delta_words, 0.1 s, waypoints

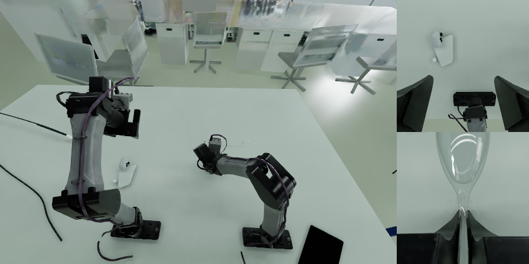R 91 824 445, 13 70 70, 98 -1 -18, 5. L -271 533 402, 3 88 47, 100 1 -8, 87. Camera 848, 2 78 62, 100 -3 0

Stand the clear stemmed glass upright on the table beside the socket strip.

R right 1 down 3 near 2 tipaway 0 open 38 L right 0
